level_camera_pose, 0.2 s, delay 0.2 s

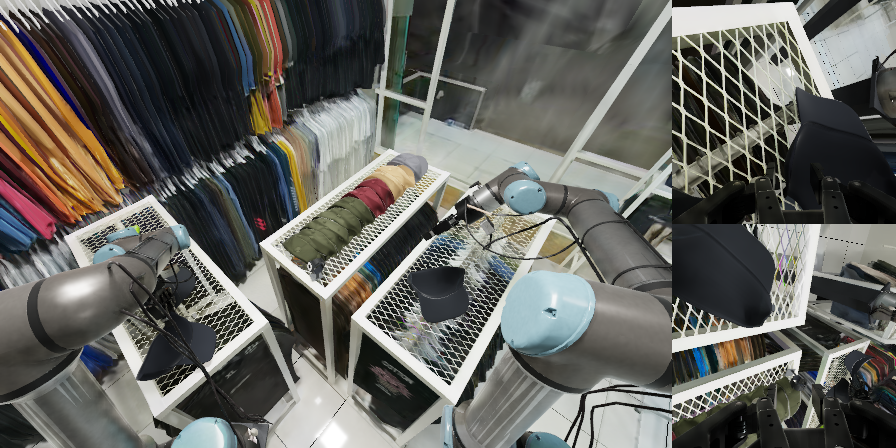R 280 686 603, -71 71 -7, -48 -55 -68, 41. L -553 891 428, 31 82 -47, 21 -54 -81, 40. Camera 955, -1 72 69, 100 2 0
R570672401429571493452445432041 L362723357531582453521446419040

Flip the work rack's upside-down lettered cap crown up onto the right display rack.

R570672401429571493452445432040 L362723357531583453521446419000
